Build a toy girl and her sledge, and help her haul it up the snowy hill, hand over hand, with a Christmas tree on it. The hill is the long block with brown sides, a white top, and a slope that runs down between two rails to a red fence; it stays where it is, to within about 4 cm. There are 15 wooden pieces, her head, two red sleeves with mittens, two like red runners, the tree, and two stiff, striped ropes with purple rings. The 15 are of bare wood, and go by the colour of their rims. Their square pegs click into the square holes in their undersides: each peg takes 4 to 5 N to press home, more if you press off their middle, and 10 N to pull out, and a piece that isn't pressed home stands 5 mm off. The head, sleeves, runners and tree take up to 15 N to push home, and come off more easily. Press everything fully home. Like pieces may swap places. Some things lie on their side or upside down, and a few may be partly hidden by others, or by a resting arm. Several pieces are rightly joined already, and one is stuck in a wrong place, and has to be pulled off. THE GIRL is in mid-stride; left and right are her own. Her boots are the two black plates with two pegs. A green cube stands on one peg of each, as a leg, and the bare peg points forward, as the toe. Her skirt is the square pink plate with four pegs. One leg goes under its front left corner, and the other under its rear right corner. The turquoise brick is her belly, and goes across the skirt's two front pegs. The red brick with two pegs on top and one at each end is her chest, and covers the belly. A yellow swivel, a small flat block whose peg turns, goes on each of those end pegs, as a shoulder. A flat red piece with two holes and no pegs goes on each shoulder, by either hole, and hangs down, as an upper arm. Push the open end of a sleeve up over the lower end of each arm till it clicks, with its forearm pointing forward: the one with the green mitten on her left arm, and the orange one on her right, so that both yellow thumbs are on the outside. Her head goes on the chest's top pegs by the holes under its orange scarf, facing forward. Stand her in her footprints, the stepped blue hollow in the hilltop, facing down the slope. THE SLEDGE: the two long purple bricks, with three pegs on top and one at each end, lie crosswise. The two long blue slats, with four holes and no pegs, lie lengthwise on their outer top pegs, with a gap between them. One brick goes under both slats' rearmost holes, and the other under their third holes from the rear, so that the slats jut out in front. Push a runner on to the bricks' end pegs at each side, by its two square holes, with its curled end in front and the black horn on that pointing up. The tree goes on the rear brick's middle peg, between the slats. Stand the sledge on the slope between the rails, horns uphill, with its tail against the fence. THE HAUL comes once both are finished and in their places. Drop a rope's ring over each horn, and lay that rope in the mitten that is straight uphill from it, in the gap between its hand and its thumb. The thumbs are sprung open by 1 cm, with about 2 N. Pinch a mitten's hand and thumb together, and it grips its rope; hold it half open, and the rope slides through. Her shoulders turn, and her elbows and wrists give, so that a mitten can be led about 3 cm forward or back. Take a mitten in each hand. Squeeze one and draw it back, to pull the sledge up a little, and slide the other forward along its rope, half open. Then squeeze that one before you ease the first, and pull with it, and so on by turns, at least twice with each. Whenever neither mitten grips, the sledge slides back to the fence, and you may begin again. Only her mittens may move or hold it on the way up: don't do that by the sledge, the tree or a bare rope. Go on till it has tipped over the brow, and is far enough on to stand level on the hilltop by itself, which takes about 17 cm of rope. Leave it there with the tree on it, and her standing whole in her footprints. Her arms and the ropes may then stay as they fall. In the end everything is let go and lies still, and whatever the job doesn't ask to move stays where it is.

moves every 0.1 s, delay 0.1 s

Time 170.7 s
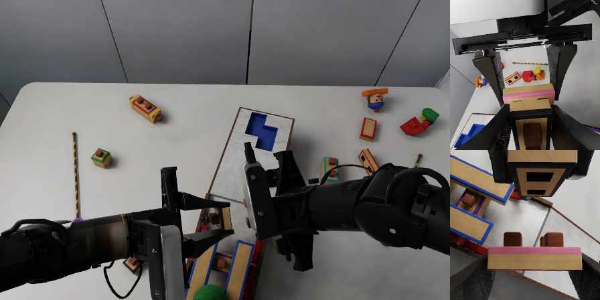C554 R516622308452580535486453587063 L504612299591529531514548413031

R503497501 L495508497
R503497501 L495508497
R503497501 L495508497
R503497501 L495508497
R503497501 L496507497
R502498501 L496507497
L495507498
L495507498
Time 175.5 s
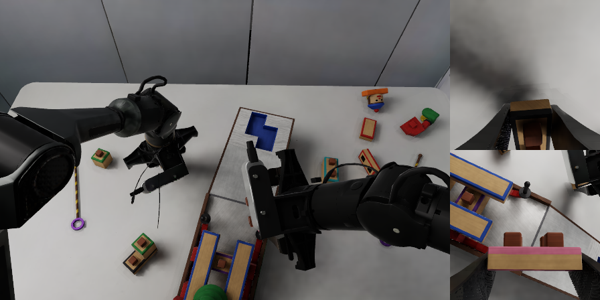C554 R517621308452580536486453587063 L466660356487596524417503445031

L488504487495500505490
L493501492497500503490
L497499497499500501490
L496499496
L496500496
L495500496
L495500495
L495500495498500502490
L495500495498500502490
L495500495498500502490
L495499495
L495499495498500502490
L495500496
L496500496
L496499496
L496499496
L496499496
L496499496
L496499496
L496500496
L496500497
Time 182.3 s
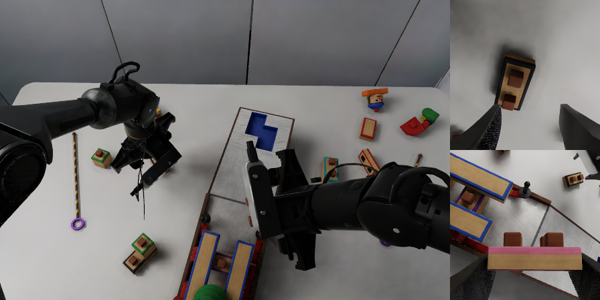C554 R517621308452580536486453587063 L458653354488597520445510417049

L467485497501445481500
L468485497502444481500
L469485497502444481500
L469485497502444481500
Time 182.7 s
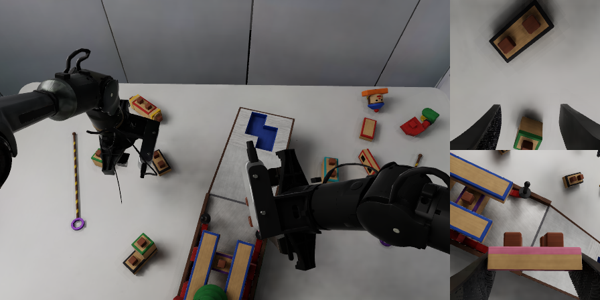C554 R517621308452580536486453587063 L446650355495599516505517402049

L470485498502445480500
L470486498503445480500
L471486499503445480500
L475494503503449482500
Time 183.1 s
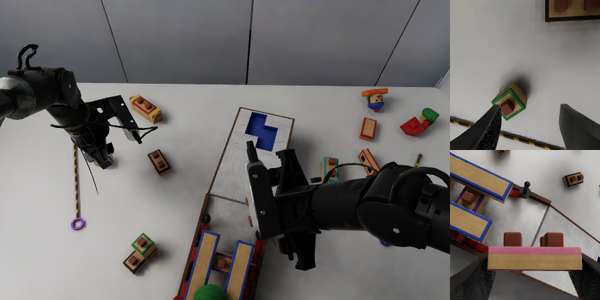C554 R517621308452580536486453587063 L435647354503599516564511424049

L478501506504454483500
L488509508504471489500
L497513508503485493500
L502510507502494497500
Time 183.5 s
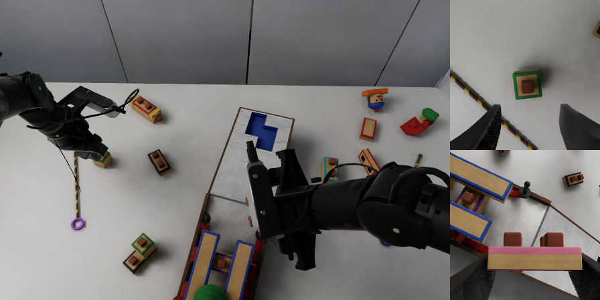C554 R517621308452580536486453587063 L428648355508597521592501460049

L503506504501498498500
L503501503
L503499503
L503499503
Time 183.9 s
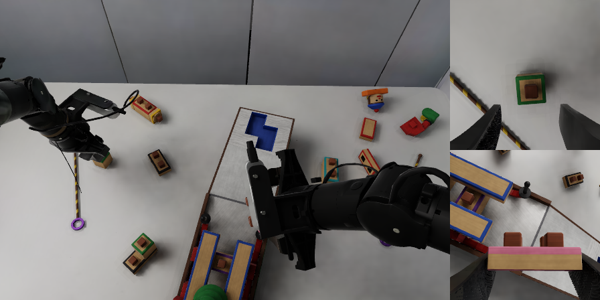C554 R517621308452580536486453587063 L428650356509597522593500463049

L503499503
L503499502
L503499503
L502499502
L502499502
L502499502
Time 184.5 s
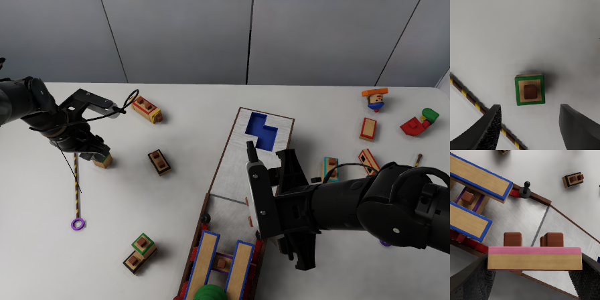C554 R517621308452580536486453587063 L428650356509597522593499463049

L502499502
L502499502
L503504504
L503509505
L503516506
L504520507
L504521507
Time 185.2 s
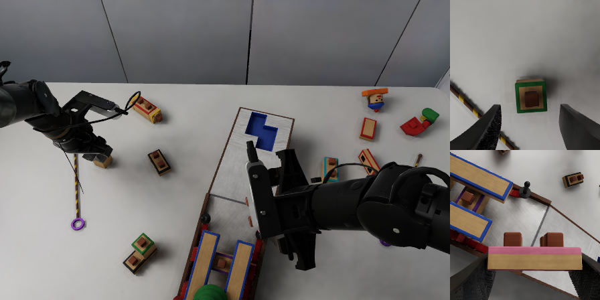C554 R517621308452580536486453587063 L428652357510597523593499464049

L504521506
L503516504
L502511503
L502506502
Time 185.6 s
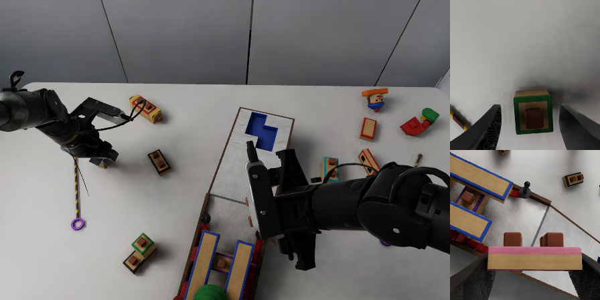C554 R517621308452580536486453587063 L429660359510597523593499464049

L502502501
L502501500
L502500500
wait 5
L501500500500500500468
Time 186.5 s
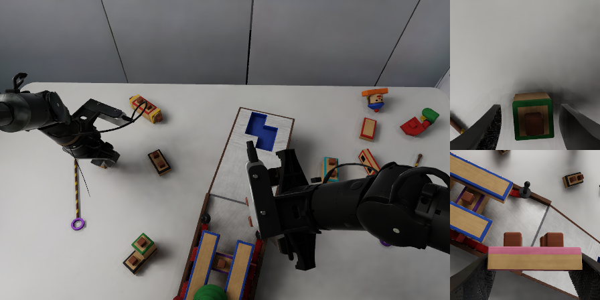C554 R517621308452580536486453587063 L429661359510597523593499464049

L500500500500500500468
L500500500500500500481
L500500500500500500488
L500500500500500500488
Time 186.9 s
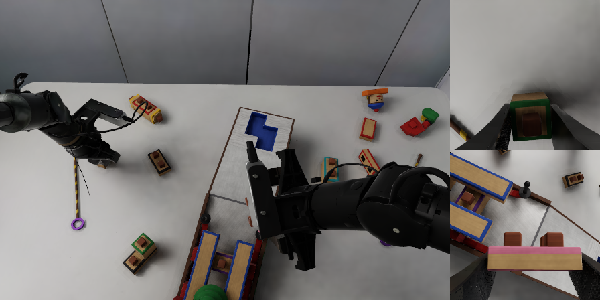C554 R517621308452580536486453587063 L430661359510597523593499463031

L500500500500500500488
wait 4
L500493500
L500487501
L510474501497494500490
L519462501495489500490
L529464502493481502490
L533473501493476504490
L535483500494471506490
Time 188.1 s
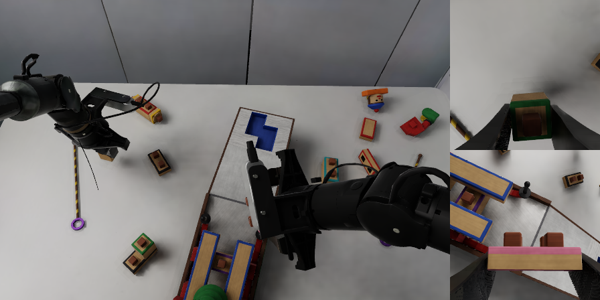C554 R517621308452580536486453587063 L435654359508598519596497472031

L534487500496468507490
L532489501499466509490
L530490502502465510490
L530488503507465510490
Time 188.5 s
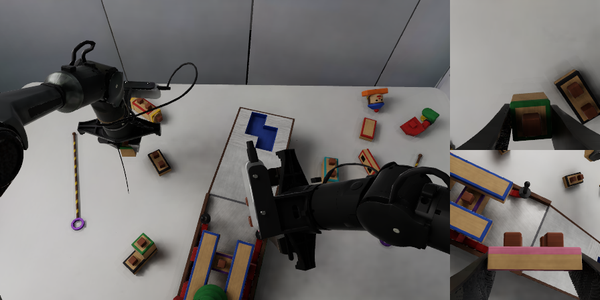C554 R517621308452580536486453587063 L450649360494599515599505509031

L530487504511465510490
L526493505513468509490
L522500506514471508490
L510507504510481506490
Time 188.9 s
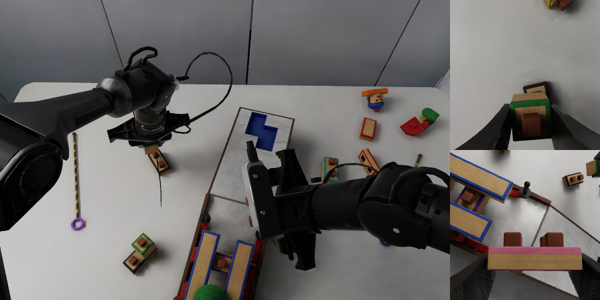C554 R517621308452580536486453587063 L462648361479595521590511543031

L501510504506489504490
L497505503503496503490
L494501503501498502490
L495499503
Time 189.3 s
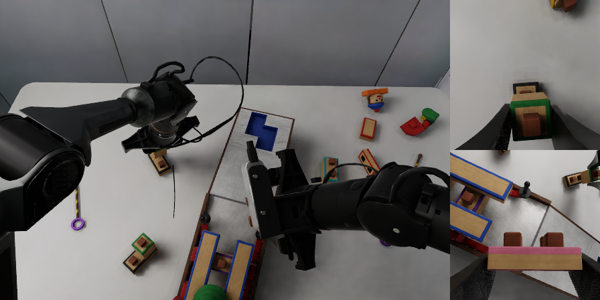C554 R517621308452580536486453587063 L464651360473593523583511554031

L495498503
L495498503
L495498503
L496498503
L496497503
L496497503
L496497503
L496497503
L496497503
L496497503
L497498503
L498498502
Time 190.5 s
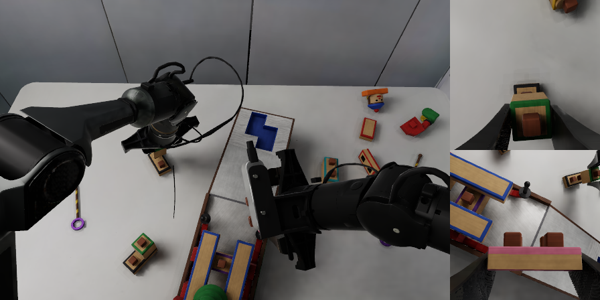C554 R517621308452580536486453587063 L464651361472593524583511554031

L498499501
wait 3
L499502501
L498506501501500501490
L499508500
L499510499
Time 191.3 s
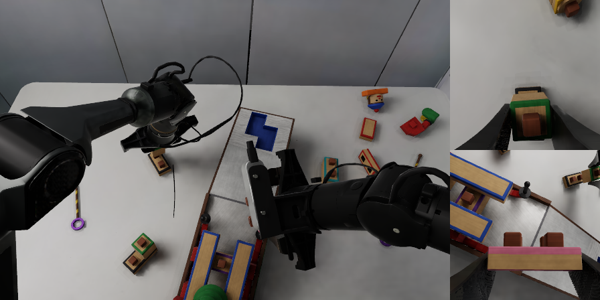C554 R517621308452580536486453587063 L463651361471593525583511555031

L500512498
L501513498
L501511497
L501510497
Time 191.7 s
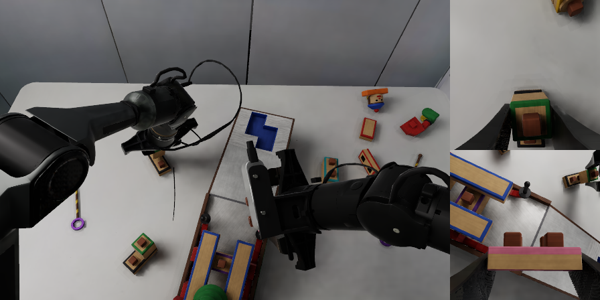C554 R517621308452580536486453587063 L463654362471592525583511555031

L495503498500501500490
L490497500501501499490
L488498500
L486498500
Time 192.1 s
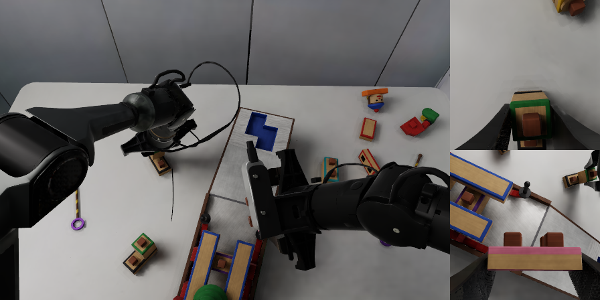C554 R517621308452580536486453587063 L462654362471592526583510556031

L489498500
L493496500
L497497499500501497490
L500497498499501494490
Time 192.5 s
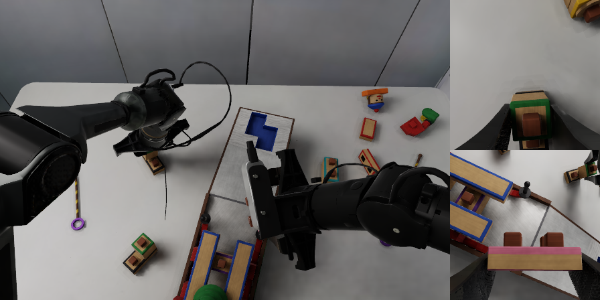C554 R517621308452580536486453587063 L458655362471592525582511556031

L501498498499501492490
L502499497499501491490
L503499497499501491490
L503499498499501491490
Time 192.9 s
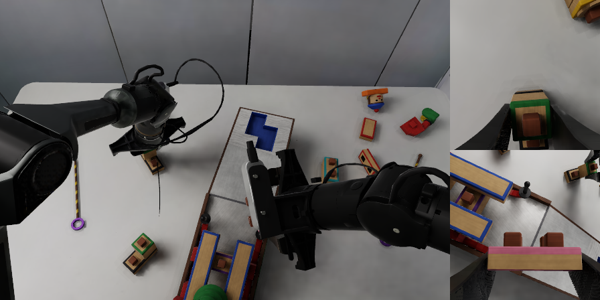C554 R517621308452580536486453587063 L457655362477594524583506556031

L504499498499501491490
L505499499499501490490
L509501498499500493490
L513503498499499496490
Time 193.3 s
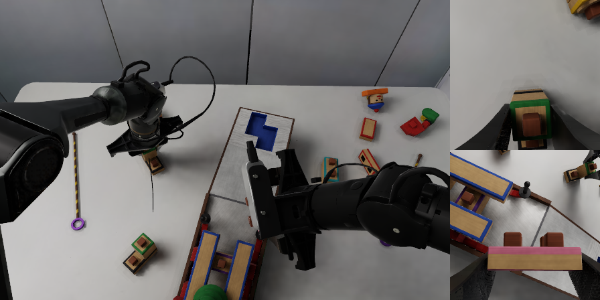C554 R517621308452580536486453587063 L457655362485596522583500555031

L513501498
L512500498499501499490
L509500497
L506500497
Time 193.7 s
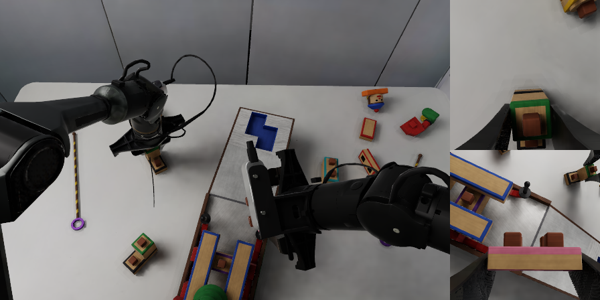C554 R517621308452580536486453587063 L459655363486596523583499555031

L505500497
L505501497
L505501497
L505501497
L505501497
L505501497
L504500497
L502500498
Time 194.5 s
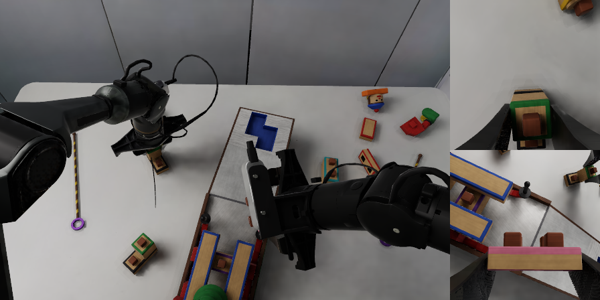C554 R517621308452580536486453587063 L460655363487597522583499555031

L502500499
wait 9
L498509496499500500490
L496518493497500501490
L495522490495500501490
L494527486493499502490
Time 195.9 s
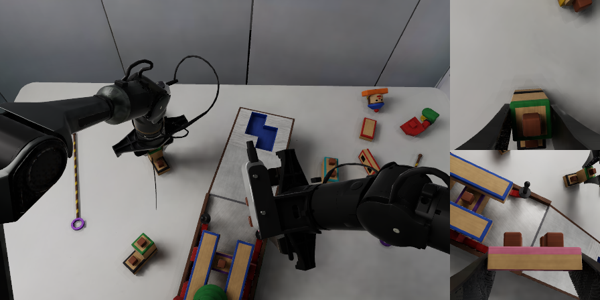C554 R517621308452580536486453587063 L461656362487597522584499555031

L494529484492499502490
L493530482492499502490
L493531481491499503490
L493533480491499503490
L493532480491499502490
L492532480491499503490
L494521487494499502490
L496510494497500501490
L497502497499500500490
L498495501501501500490
L498496500
L498498500
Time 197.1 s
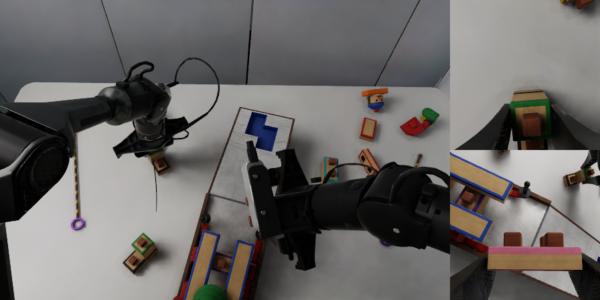C554 R517621308452580536486453587063 L461657362487597521584500554031

L498498500
L498497500
L498497500
L498498500
L499497500
L499497500
L498498500
L498498500
L498497500
L498497500
L498498500
L498498500501499500520
L499497500501499499520
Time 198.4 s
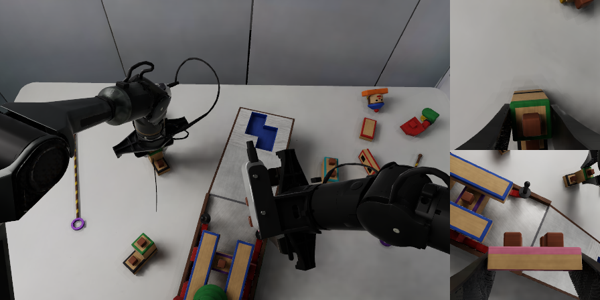C554 R517621308452580536486453587063 L461657362487597521584500554033

L498498500501499499514
L498498500
L499497500
L499498500
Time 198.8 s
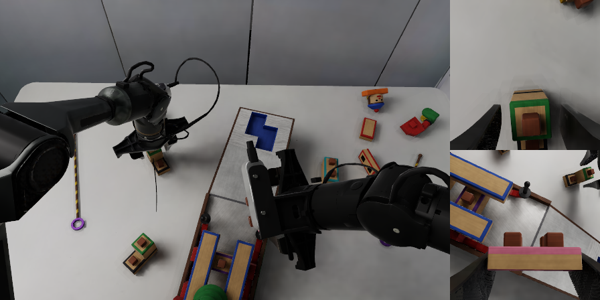C554 R517621308452580536486453587063 L461657362487597521584500554049

L499498500
L498498500
L498498500
L499498500
L499498500
L499498500
L498497500
L498497500
L499498500
L499498500
L499498500
L499498500
L499498500
L499498500
L500498501
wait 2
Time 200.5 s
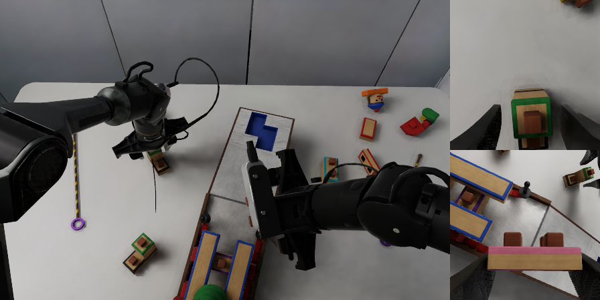C554 R517621308452580536486453587063 L461656362487597521584499554049

R500500505503501502490 L501488498500500500532
R499500511506502503490 L503477496500500500532
R497498522512502507490 L514457482499508497519
R495496530516503511490 L524442469498517493500
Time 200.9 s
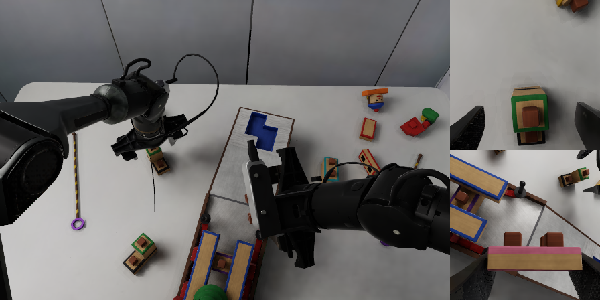C554 R517621310451578539487449585063 L461652361488597522584498554080

R492494529519502514490 L535436456498527489500
R490491525519500516490 L540439447497534487500
R487490516517497517490 L540445441498538486500
R486489509515494517490 L540447438500541485500
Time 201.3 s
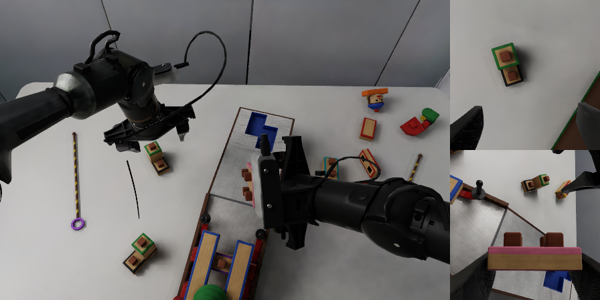C554 R515618318444563553496433574063 L470633351504597523593488534081

R485489498513491518490 L539448436504542484500
R484489490511488518490 L538448434507543483500
R484489479508485519490 L537451431510544483500
R485489472506484519490 L536454429512544482500
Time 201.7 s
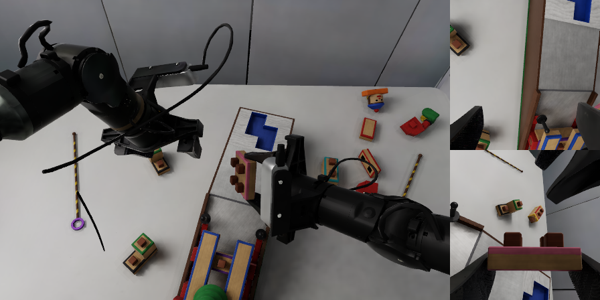C554 R511614319428539557505420560063 L483613329535592518593468484081

R487490465503482519490 L534460431514542482500
R489490462501482518490 L532464433515540482500
R492493468499486514490 L527483455510527488500
R495496475498489510490 L522501476505515494500
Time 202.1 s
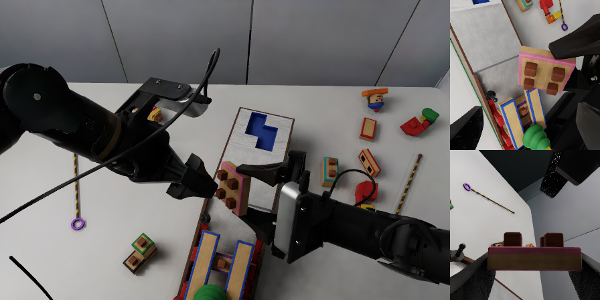C554 R506609310412520544510418557063 L492599307560580510568457441081

R498499486498494505490 L513508492501505498500
R499502493497497502490 L507506499
R500504497497499501490 L503499502501500499500
R500504498 L501495502502500499500
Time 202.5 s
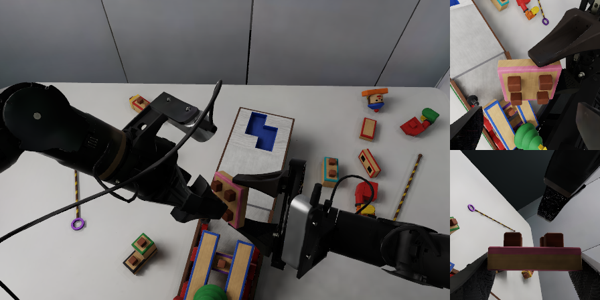C554 R505608305409515538511419557063 L496600303563578507561456434081

R500504498 L501495502
R500504498 L501495502
R500504498 L502496502
R500504498 L502496502
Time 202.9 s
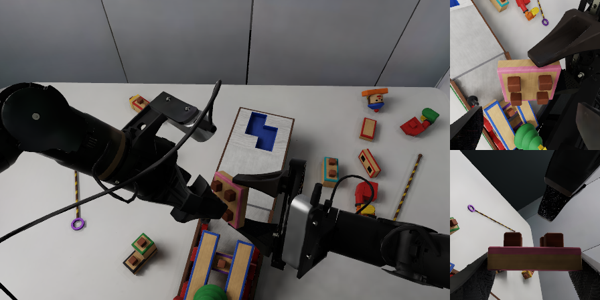C554 R505608305409514538511419557063 L496600303563577507561456434081

R500504498 L502496502
R500504498 L501496502
R500504498 L501496502
R500504499 L502496502
R500502499 L502496502
L502496502
L502496502
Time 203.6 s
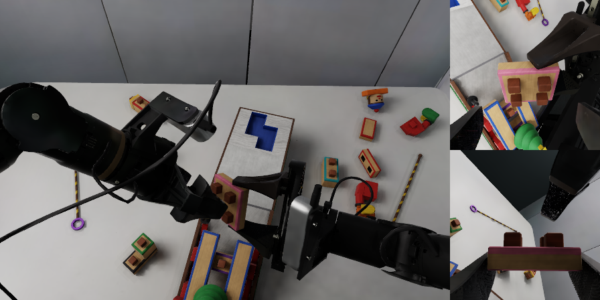C554 R505609305408515537511419558063 L496599303563577507561456434081

L502496502
L501497502
L501498502
hold
hold
